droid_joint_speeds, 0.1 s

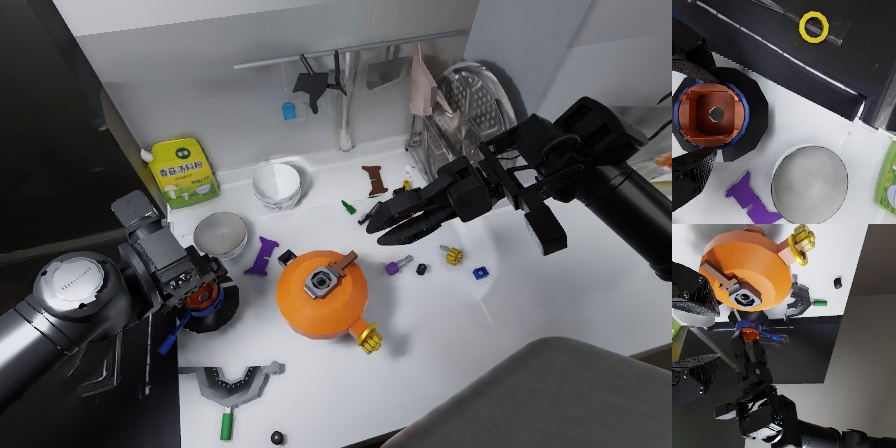R joints -55 -51 42 -93 -3 -57 60, 420 -60 292, 1 88 -48, 4 48 88, 38. L joints -86 61 -91 -107 154 14 76, 493 255 112, 28 9 -96, 41 -91 4, 66. Camera 143 81 766, 54 -15 -83, -26 -97 0

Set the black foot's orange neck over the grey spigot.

[0.20, -0.05, 0.04, -0.08, -0.26, 0.44, -0.13, 0.69, 0.16, 0.52, 0.07, -0.65, -0.36, -0.44, -0.52, 0.74]
